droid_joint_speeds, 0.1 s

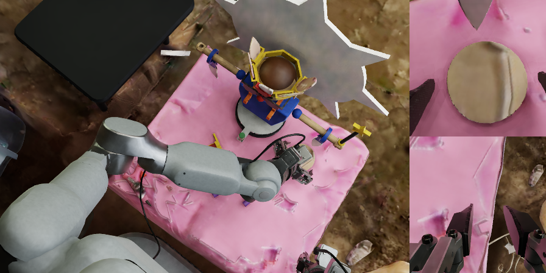R joints -15 17 -65 123 96 -21 42, 325 -231 91, 33 9 -94, 26 -97 0, 35. L joints 24 -76 48 -72 -76 19 -45, 553 -50 8, 59 -15 -79, -25 -97 0, 100. Camera 158 -1 1275, 20 16 -97, 64 -77 0

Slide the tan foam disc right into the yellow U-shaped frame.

[0.00, 0.00, 0.00, 0.00, 0.00, 0.00, 0.00, 0.64, 0.01, -0.02, 0.02, 0.07, 0.02, -0.04, 0.06, 0.00]
